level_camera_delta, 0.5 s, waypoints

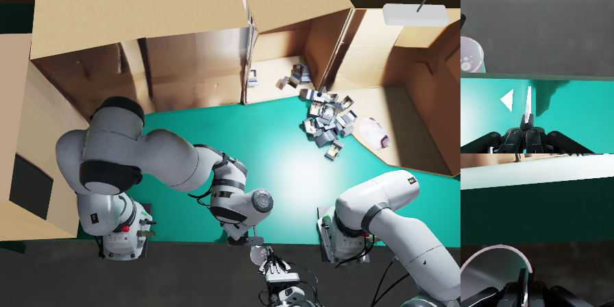R 183 1393 199, -9 36 93, 99 10 6, 7. L 26 1246 270, -22 98 0, -97 -22 -4, 3. Camera 1284, 1 91 42, 100 -1 0

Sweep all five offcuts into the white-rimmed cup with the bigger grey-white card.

R501500500499500499493 L503501500499499501497
